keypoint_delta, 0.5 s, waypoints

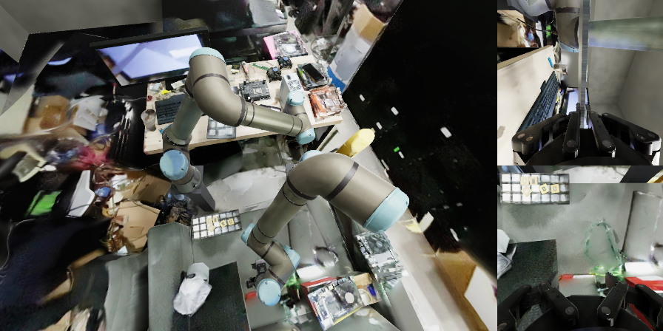R 84 1029 -137, 1 100 0, 98 -1 19, 88. L -42 757 646, -96 1 28, -1 -100 0, 11. Camera 971, 2 92 39, 100 -2 0

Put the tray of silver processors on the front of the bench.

R500500500 L484525463575508615574486615
